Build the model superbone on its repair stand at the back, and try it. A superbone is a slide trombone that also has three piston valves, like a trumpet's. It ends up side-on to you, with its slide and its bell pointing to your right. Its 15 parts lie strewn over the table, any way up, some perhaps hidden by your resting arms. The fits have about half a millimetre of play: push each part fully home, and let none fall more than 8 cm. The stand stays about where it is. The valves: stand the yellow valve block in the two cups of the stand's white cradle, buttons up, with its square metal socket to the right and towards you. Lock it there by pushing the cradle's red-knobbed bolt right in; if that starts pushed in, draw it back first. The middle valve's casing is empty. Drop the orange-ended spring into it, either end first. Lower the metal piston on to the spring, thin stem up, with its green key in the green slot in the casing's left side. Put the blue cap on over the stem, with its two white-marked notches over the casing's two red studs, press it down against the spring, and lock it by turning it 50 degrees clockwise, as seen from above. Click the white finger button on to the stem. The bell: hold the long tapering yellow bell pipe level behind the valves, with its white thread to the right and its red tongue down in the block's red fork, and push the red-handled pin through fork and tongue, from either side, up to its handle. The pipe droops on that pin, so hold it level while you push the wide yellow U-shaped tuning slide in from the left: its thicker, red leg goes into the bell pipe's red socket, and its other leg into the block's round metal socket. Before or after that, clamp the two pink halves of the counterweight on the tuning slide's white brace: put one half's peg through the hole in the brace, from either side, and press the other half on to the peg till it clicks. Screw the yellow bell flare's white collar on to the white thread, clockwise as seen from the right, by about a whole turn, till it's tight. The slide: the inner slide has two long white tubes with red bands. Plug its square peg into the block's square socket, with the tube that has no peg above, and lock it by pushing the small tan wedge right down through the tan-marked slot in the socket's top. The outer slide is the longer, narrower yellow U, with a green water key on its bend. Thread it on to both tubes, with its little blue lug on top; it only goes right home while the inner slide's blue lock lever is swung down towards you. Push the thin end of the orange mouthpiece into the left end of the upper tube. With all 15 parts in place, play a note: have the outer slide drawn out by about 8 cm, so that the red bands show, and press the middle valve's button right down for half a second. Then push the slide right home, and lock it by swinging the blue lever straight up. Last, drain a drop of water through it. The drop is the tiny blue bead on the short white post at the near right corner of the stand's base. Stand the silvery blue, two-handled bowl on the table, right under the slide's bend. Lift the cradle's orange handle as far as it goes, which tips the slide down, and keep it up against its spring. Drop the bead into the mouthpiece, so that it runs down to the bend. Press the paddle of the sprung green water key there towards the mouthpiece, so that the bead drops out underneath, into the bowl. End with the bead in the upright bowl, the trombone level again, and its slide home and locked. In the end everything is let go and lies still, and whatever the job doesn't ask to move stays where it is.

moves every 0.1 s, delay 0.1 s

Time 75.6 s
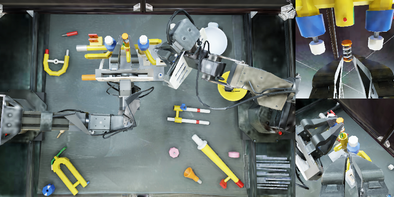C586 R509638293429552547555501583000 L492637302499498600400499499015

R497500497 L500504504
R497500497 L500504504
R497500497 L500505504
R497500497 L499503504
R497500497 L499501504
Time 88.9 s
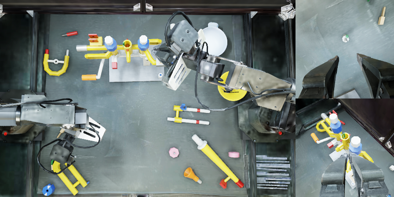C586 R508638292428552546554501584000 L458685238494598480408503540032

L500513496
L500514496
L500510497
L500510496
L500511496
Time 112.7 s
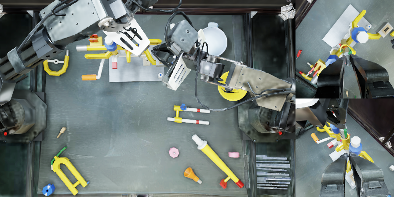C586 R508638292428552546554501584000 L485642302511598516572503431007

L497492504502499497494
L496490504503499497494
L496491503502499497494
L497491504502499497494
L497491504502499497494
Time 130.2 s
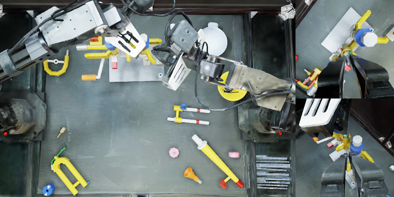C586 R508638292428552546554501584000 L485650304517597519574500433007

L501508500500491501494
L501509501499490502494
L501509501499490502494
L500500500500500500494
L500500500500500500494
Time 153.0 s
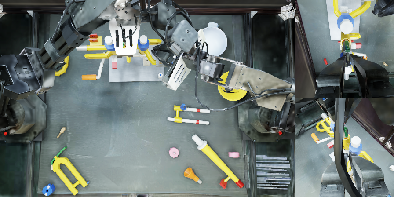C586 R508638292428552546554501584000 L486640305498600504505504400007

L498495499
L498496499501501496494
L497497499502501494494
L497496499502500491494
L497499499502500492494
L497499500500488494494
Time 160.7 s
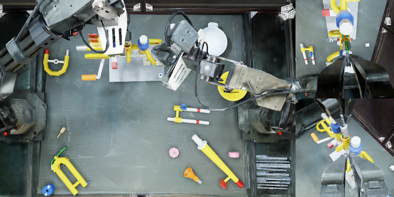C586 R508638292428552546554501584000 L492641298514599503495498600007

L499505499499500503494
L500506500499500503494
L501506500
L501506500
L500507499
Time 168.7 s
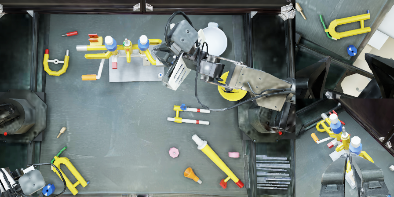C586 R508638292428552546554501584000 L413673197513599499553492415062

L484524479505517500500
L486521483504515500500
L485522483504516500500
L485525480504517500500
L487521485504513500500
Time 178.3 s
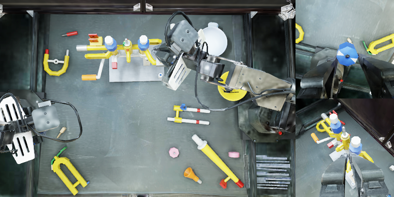C586 R508638292428552546554501584000 L429650249509599507534504406036

L519485518
L523483520499500500490
L527481528499498499490
L520486519
L520486519500498499490
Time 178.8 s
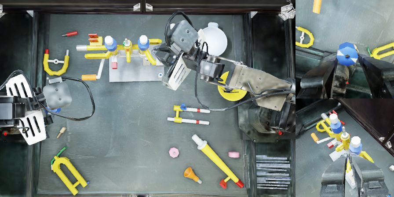C586 R508638292428552546554501584000 L436644259508599507538504408036

L524485521
L529484528499498499490
L521488519
L522488519
L526486521500500499490
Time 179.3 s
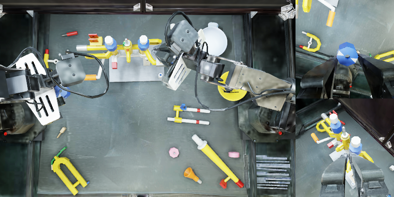C586 R508638292428552546554501584000 L444640268507599507540504408036

L531485527
L522489519
L522489518500499498490
L527488521
L531487526500498498490
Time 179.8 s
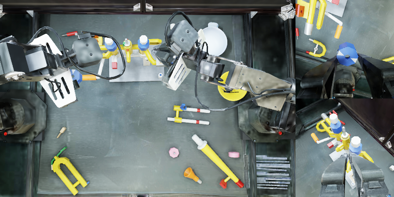C586 R508638292428552546554501584000 L453637278507600507541504409036

L522489519
L523490518
L528489521
L533489525500499498490
L534489526
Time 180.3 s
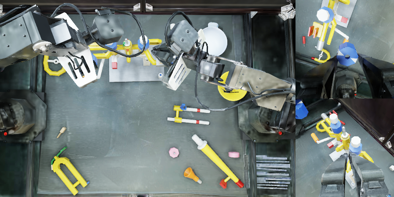C586 R508638292428552546554501584000 L463634287506600507544504410036

L535490526500499498490
L530491521
L529493520500499498490
L529493519
L522494512
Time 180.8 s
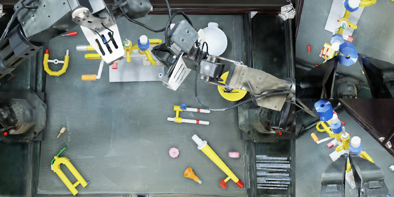C586 R508638292428552546554501584000 L477633300505600507547504412036

L517496508
L517496507501500497490
L514498504501500497490
L509499503501500497490
L505499500501501497490
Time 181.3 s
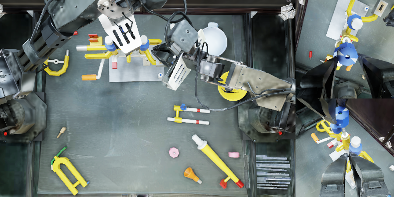C586 R508638292428552546554501584000 L483636303505600507547504412036

L503500499501501497490
L501502498
L498498498501500496490
L499494497501500496490
L499492497501501496490
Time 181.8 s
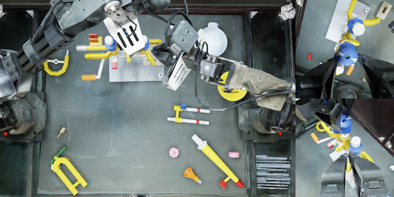C586 R508638292428552546554501584000 L484640304505600507547504412036

L499494497501501497490
L498494497501500497490
L498493497501500496490
L499492497501500496490
L499492498501500496490
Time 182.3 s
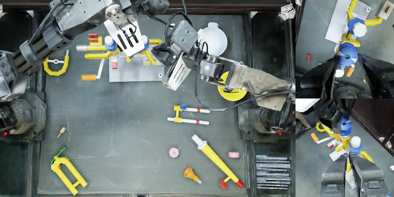C586 R508638292428552546554501584000 L484643304504600507547504412036

L499491498501500497490
L499489497501500497490
L499488497501501497490
L499488498501500497490
L499488497501500497490
L499488498501500497490
L499488498501501496490
L499488498501500496490
L500487497501500497490
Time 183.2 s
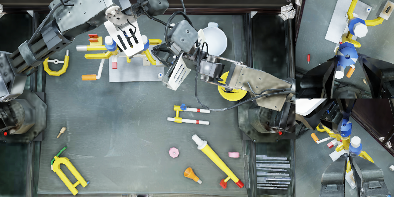C586 R508638292428552546554501584000 L484644304505600507547504412036

L500487497501501497490
L500487497501501496490
L501489497501501496490
L501489497501500497490
L500488497501500497490
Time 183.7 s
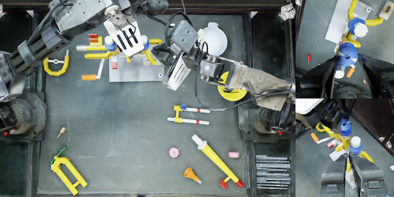C586 R508638292428552546554501584000 L484643304505600507547504412036

L500488497501501497490
L501488497501501496490
L501488497501501496490
L500488497501500497490
L500488497501500497490
L500488497501501496490
L501488498501501496490
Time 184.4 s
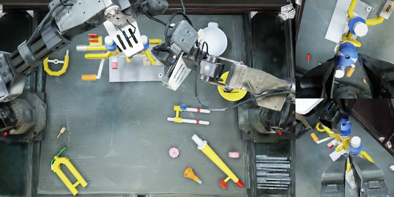C586 R508638292428552546554501584000 L484643304504600507547504412036

L501488497501501496490
L500488497501500497490
L500488497501500497490
L500488497501501497490
L501488497501501496490
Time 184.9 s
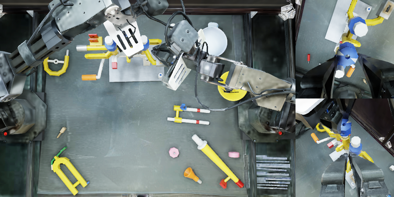C586 R508638292428552546554501584000 L484644304504600507547504412036

L501488498501501496490
L501488497501500496490
L500488497501500497490
L500488497501501497490
L500488497501501497490
L501488498501501496490
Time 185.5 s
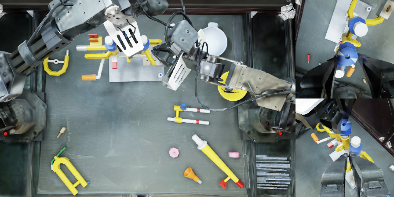C586 R508638292428552546554501584000 L484644304504600507547504412036

L501488498501500496490
L501488497501500496490
L501488497501501496490
L500488497501501497490
L500488497501501497490
L500488497501500497490
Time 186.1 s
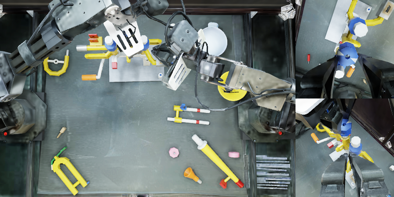C586 R508638292428552546554501584000 L484644304504600507547504412036

L501488498501500496490
L501488498501501496490
L501489497502501495490
L501490496502500495490
L500490495502500495490
L500489495502501494490
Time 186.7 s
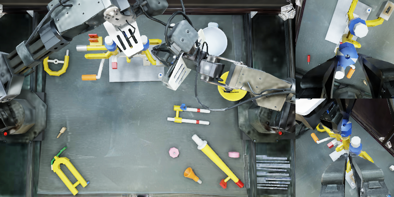C586 R508638292428552546554501584000 L484644304506600508548504412036

L501492495502501495490
L501494496502501496490
L501495496501501497490
L500495496501501497490
L501495495501501496490
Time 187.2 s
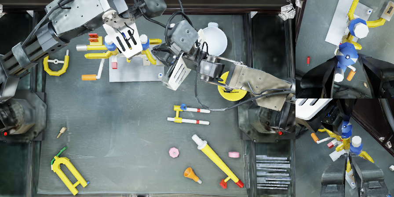C586 R508638292428552546554501584000 L484646304507599508548504412036

L501495495501501496490
L501494495501501496490
L501494495501501497490
L501495495501501497490
L501495495501501497490
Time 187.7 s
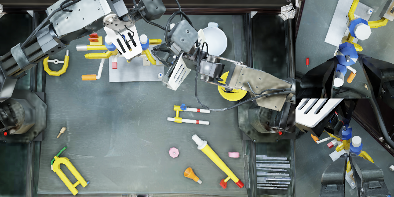C586 R508638292428552546554501584000 L484649304507599508547504412036

L501495496501501496490
L501497496501500497490
L502496497501500497490
L502495497501500497490
L501495496501501497490
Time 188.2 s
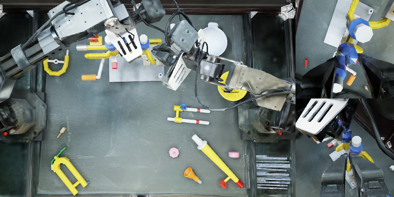C586 R508638292428552546554501584000 L484652304507599508547504412036

L501498497501501497490
L502499497
L502502497
L502504497
L502506497
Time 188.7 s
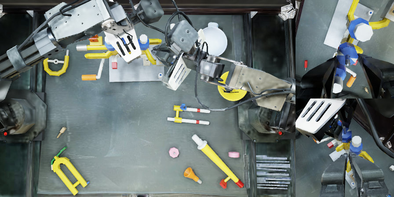C586 R508638292428552546554501584000 L484652304510599510548504412036

L502507497
L500500500500500500490
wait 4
L500503500500503500490
L501504500500506499490
L500503500500508499490
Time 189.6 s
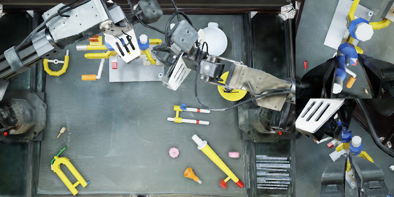C586 R508638292428552546554501584000 L484652304511599510548504412036

L500500500500500500490
L500500500500500500490
hold
hold
hold
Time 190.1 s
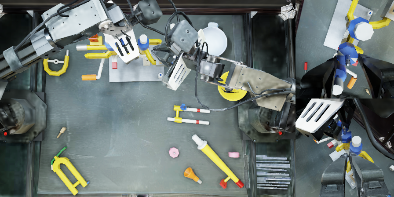C586 R508638292428552546554501584000 L484653304512599510546503411036

hold
L500499500500500501490
L500499500499500502490
L501499500498500503490
L501499501498499503490
L501498501497499503490
L501497501497499502490
L501500501
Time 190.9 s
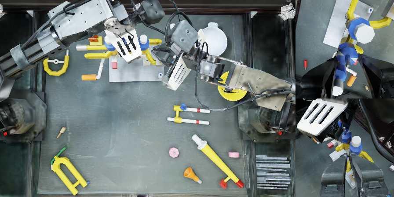C586 R508638292428552546554501584000 L484653304507600506546502411036

L501502501
L501504501
L501505501
L501506501
L501506501
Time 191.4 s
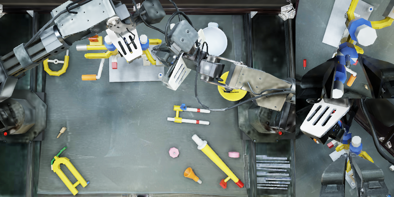C586 R508638292428552546554501584000 L484655304506600506546502411036

L501507500
L501509501
L501508501
L500508501
L500500500500500500490
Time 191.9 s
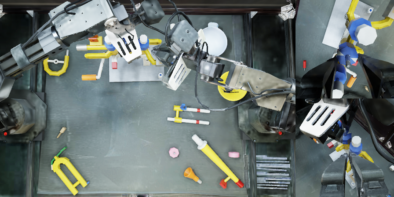C586 R508638292428552546554501584000 L484655304508599506546502411036

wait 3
L500503500
L500505500
L500506500
L500508500
L500508500
L500510500
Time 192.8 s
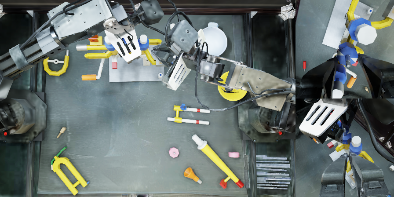C586 R508638292428552546554501584000 L484655304509599507546502411036

L500510500
L500510500
L500510500499506502490
L500509501499513502490
L500509500499516502490
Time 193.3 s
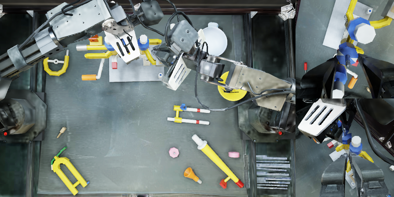C586 R508638292428552546554501584000 L484655304510599507539502408036

L500509500499517501490
L500509500499517502490
L500509501499517502490
L500509501499517502490
L500510502498516502490
